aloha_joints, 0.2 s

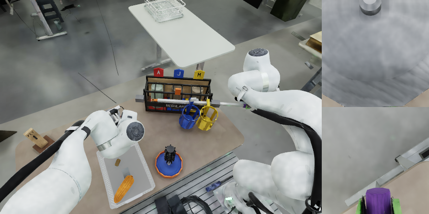R joints -43 -29 16 -142 -8 113 97, 329 -629 181, -14 -22 -97, -85 52 0, 24. L joints -43 9 1 -119 51 141 -92, 537 37 116, 59 14 -79, 23 -97 0, 17. Camera 21 49 943, 53 -27 -80, -45 -89 0
[-0.742, 0.163, 0.016, -2.082, 0.896, 2.460, -1.601, 0.20, -0.747, -0.500, 0.276, -2.481, -0.134, 1.980, 1.690, 0.29]

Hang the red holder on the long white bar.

[-0.732, 0.148, 0.008, -2.075, 0.843, 2.447, -1.500, 0.00, -0.747, -0.500, 0.276, -2.481, -0.134, 1.980, 1.690, 0.01]
